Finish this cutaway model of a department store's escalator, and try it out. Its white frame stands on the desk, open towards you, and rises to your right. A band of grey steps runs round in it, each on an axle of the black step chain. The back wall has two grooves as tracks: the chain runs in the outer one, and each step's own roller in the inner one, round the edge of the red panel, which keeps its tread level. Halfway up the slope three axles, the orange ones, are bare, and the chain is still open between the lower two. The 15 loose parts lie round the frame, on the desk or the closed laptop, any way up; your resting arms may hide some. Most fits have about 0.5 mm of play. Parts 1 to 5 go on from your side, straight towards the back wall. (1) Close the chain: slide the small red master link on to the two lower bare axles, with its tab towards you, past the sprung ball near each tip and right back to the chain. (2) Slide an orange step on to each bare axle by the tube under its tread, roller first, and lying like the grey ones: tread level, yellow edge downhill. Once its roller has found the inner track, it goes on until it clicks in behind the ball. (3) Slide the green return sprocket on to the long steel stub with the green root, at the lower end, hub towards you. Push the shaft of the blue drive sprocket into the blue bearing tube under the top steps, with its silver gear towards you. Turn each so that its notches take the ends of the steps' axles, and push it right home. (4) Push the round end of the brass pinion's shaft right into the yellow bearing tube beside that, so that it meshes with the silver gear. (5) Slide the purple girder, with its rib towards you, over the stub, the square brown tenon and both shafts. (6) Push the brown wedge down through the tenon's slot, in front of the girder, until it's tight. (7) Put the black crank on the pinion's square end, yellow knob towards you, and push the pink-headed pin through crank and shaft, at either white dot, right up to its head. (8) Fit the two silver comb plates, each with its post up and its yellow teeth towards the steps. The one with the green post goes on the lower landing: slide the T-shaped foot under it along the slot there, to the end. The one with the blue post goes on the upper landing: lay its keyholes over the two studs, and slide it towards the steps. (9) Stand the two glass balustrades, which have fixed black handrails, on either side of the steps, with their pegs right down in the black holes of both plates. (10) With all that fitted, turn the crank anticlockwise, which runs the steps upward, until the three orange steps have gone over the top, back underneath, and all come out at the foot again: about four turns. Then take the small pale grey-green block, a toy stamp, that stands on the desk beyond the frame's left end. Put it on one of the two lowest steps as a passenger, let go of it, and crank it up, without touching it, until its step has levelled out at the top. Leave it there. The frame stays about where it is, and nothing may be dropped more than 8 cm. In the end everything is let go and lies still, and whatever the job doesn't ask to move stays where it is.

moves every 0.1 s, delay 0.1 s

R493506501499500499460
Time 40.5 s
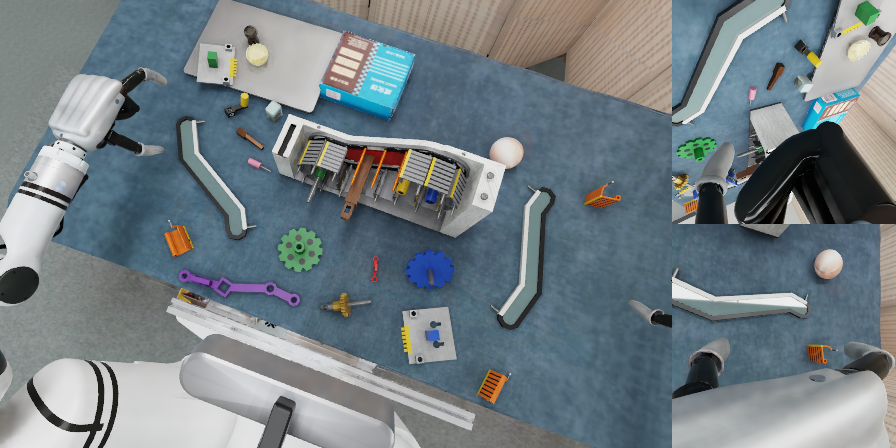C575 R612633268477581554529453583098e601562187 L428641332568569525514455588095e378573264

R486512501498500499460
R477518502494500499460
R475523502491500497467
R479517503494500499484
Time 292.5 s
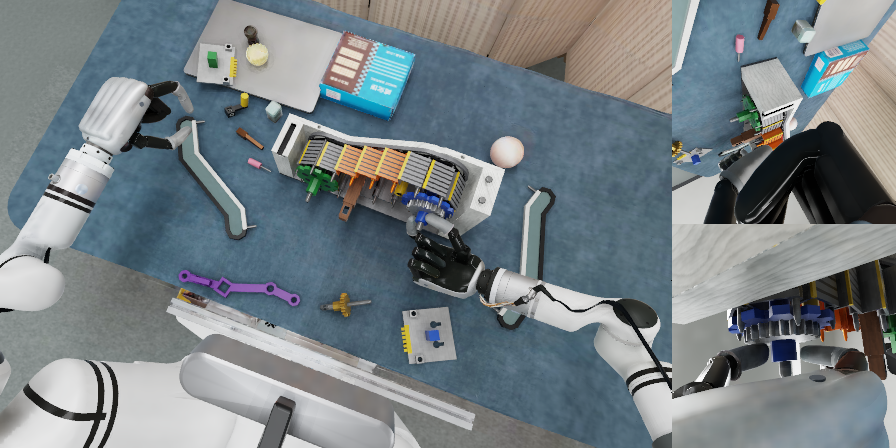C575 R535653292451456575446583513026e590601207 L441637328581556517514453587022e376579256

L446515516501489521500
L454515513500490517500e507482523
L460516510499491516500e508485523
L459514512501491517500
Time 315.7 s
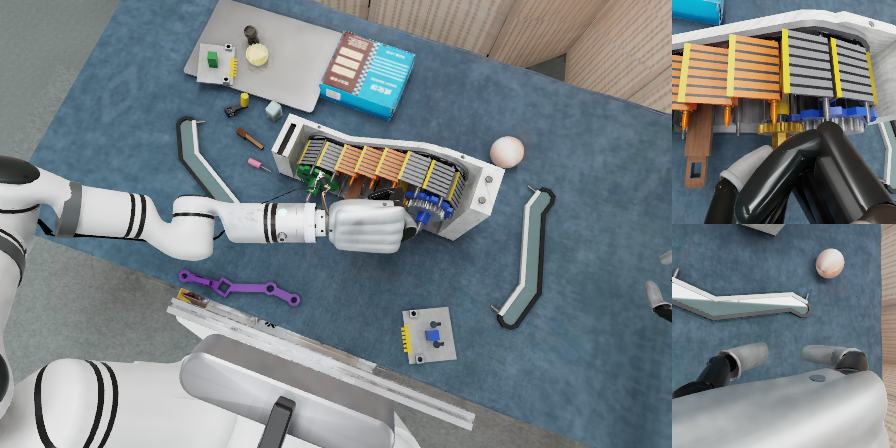C575 R612634268477581554530453583028e581582157 L522649293547581536586468460020e408597284

L468493490501511506500
L465503492502515507500
L478503499503510504500
L479503498502510504500
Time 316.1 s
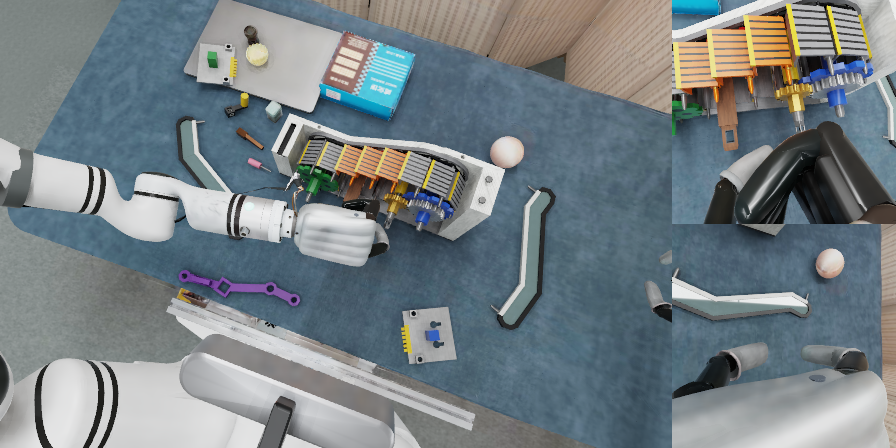C575 R612634268477581554530453583028e581582157 L511648289546584530581475447020e404584289

L471504494501515507500
L464504496503517508500
L465502495503517507500
L465502494502517507500
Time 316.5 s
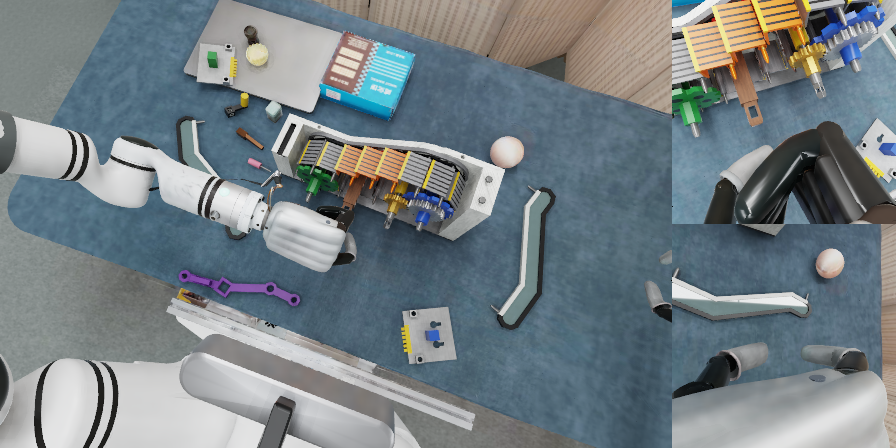C575 R612634268477581554530453583028e581582157 L498650285543588520569483430020e407575293

L466501494502518507500
L466500494503518507500
L465499494502518507500
L465500494502517508500
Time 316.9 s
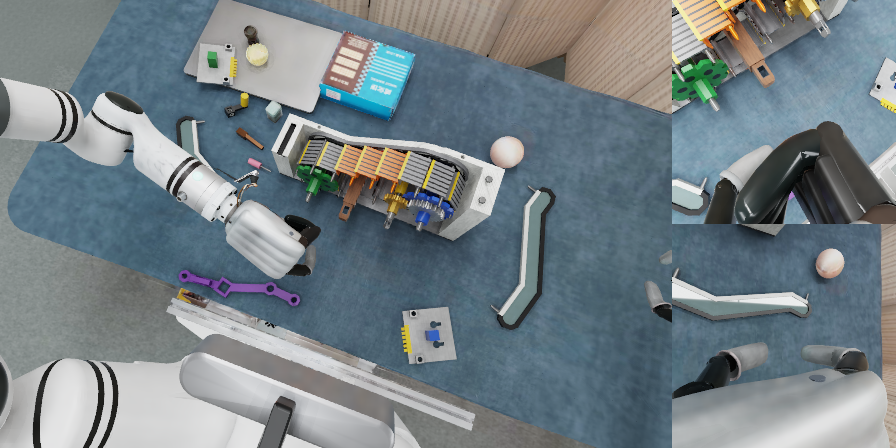C575 R612634268477581554530453583028e581582157 L484651281538592512550490414020e411568296

L466500494502517508500
L465501493502517508500
L465503493502517507500
L465506494501517507500
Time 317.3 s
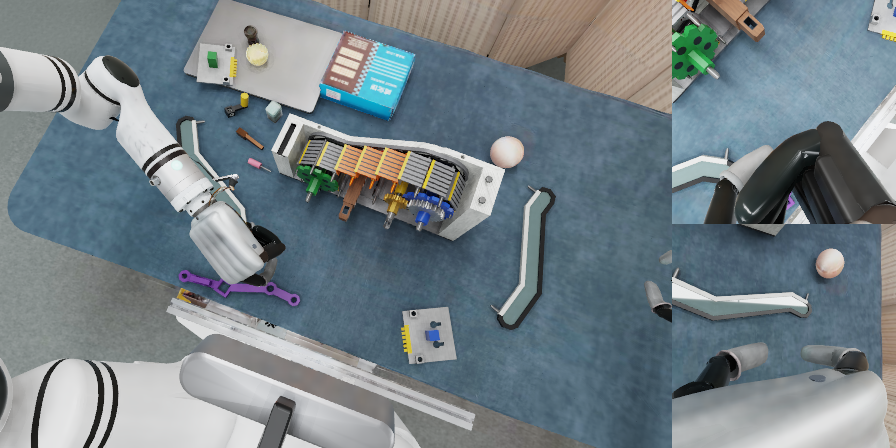C575 R612634268477581554530453583028e581582157 L470651277529595506528497404020e416564298

L466509493501517508500
L481506495501511505500
L482508496501510504500
L475514495501513505500
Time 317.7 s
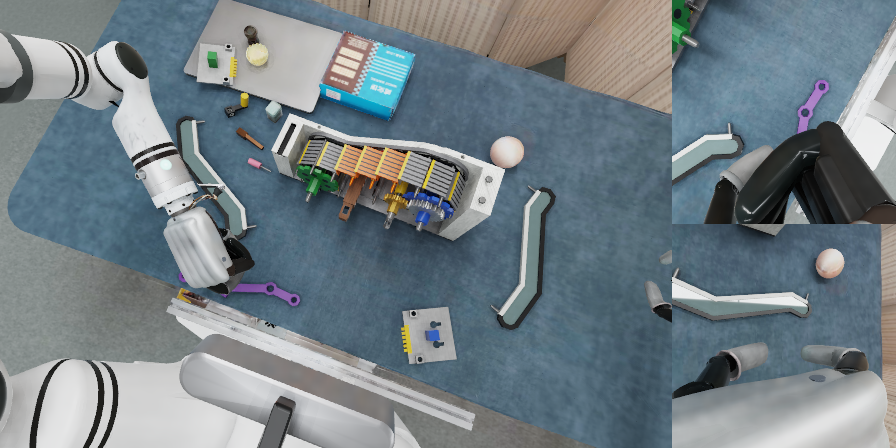C575 R612634268477581554530453583028e581582157 L460655274522597502510500401020e420565299

L478512495500510505500
L482514496500509504500
L480519496501511504500
L479521495501511505500
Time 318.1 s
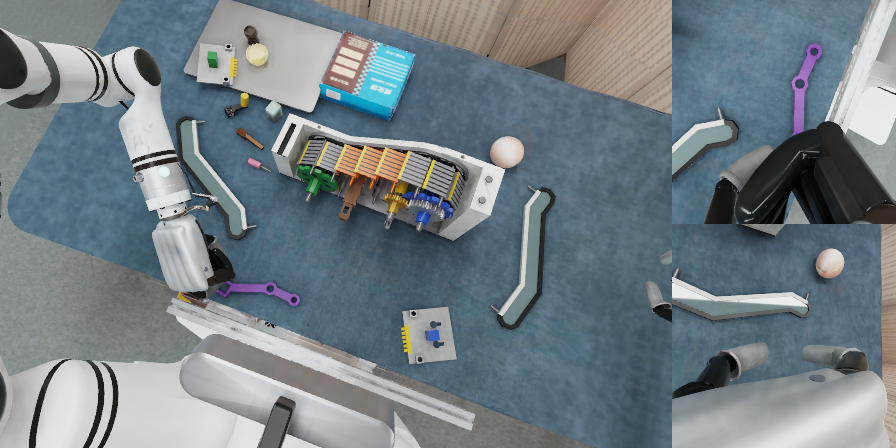C575 R612634268477581554530453583028e581582157 L450662272516599500494501400020e424569300

L487512497500507503500
L491510498500505502500
L491511498501505502500
L491512498501504502500
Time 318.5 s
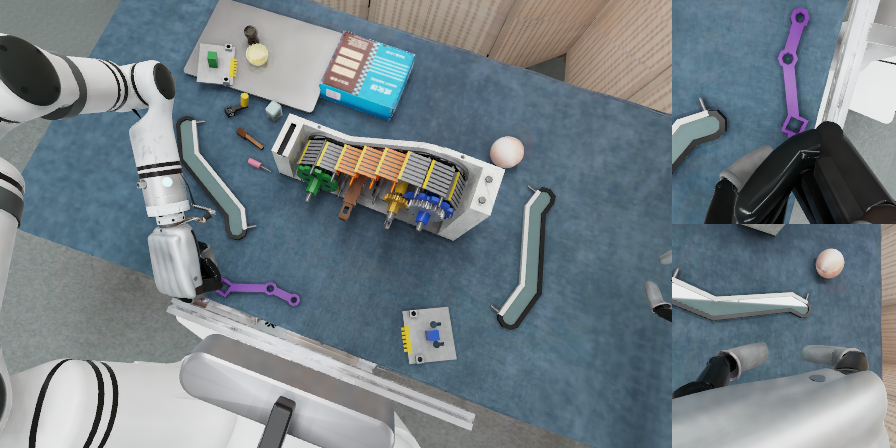C575 R612634268477581554530453583028e581582157 L445667270512599499485500401020e427574299

L493510499501503502500
L494508499500503502500
L495506500500503501500
L496505500
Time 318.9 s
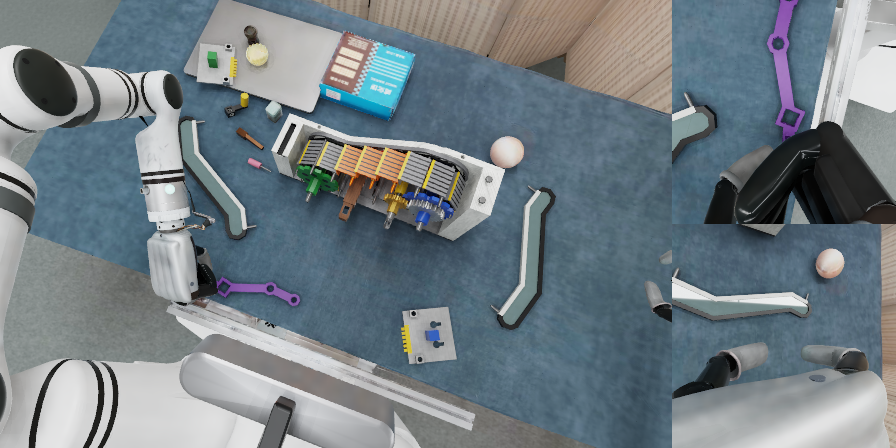C575 R612634268477581554530453583028e581582157 L443670270509600499481500402020e428577299

L496505500500502501500
L495506499500502502500
L497504499
L499502500
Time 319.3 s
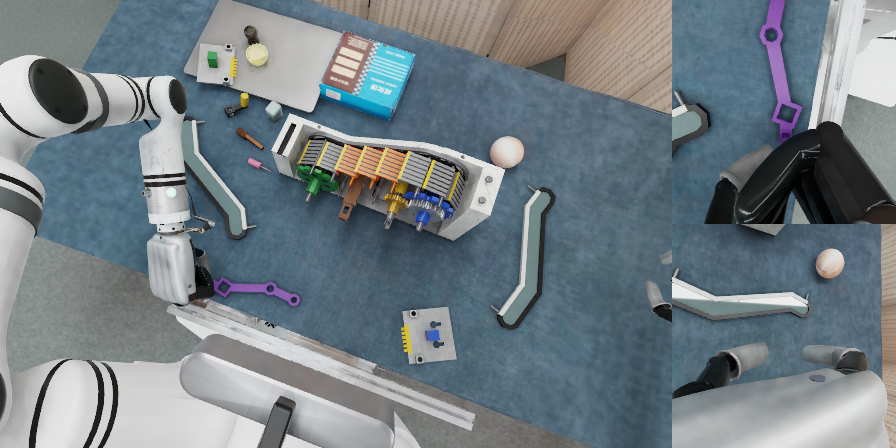C575 R612634268477581554530453583028e581582157 L441672269508600498478500402020e429579299

hold
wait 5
L497510500500502501500
L496517500501503501500
L497517497500503501500
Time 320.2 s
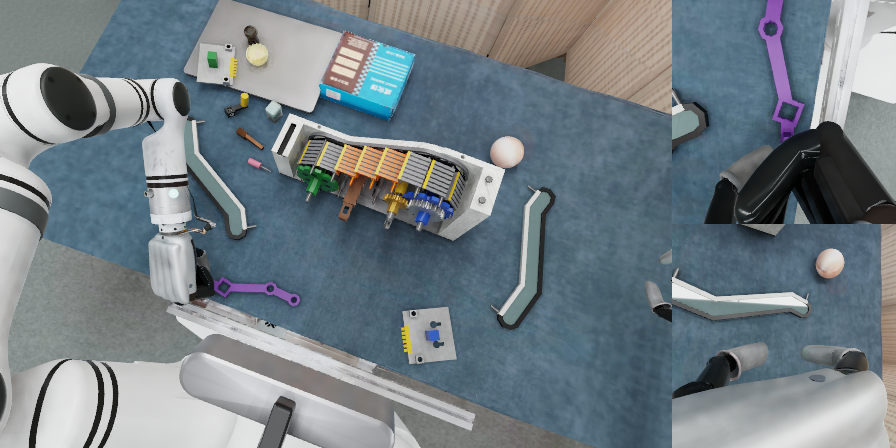C575 R612634268477581554530453583028e581582157 L440676269507600499476501403020e431582298

L499514498
L500511498
L500509498
L501506499
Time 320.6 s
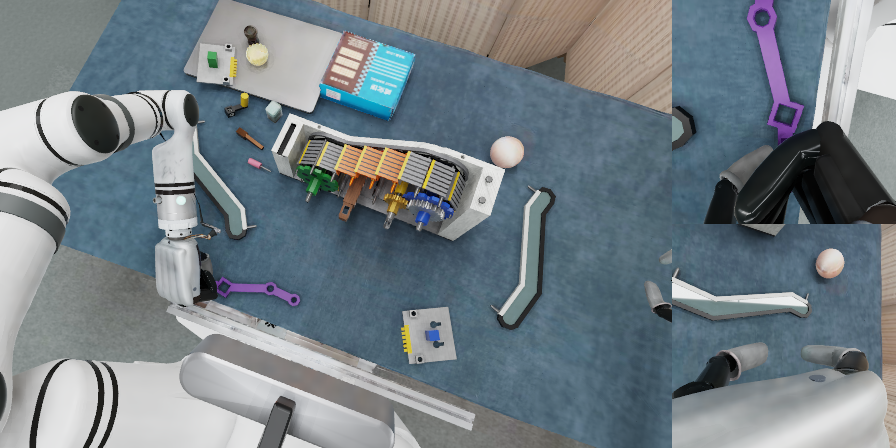C575 R612634268477581554530453583028e581582157 L440681269506600499475501403020e432589296

L501506499
L501506499
L500506498
L500505499
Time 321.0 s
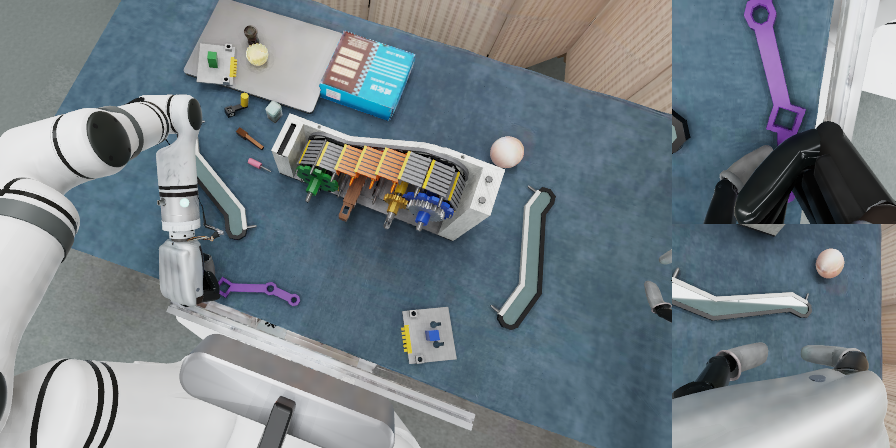C575 R612634268477581554530453583028e581582157 L440684269506600499475500403020e433593294

L500503499
L501502498500500499490
L501501499500500499490
L500501500500500500487
